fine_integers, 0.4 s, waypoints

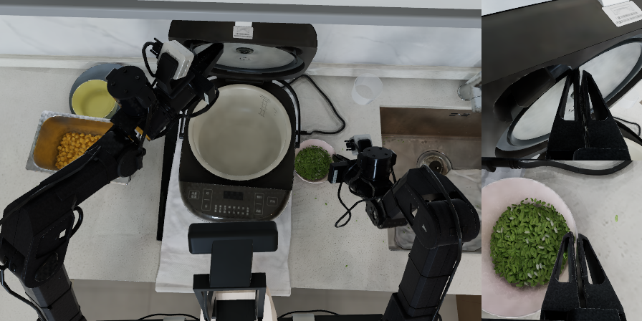R 389 -264 51, 66 23 -71, 12 -97 -21, 3. L 497 23 401, 75 -66 -3, -66 -75 0, 0. Camera 136 -10 993, 26 -1 -97, -2 -100 0
38911,-26442,5125,-27081,-517,-10520,277,49683,2316,40080,18380,-6896,17794,0

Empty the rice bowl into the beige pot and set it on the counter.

37772,-27219,9536,-27159,-507,-10236,0,49686,2194,39944,18488,-6870,17634,0
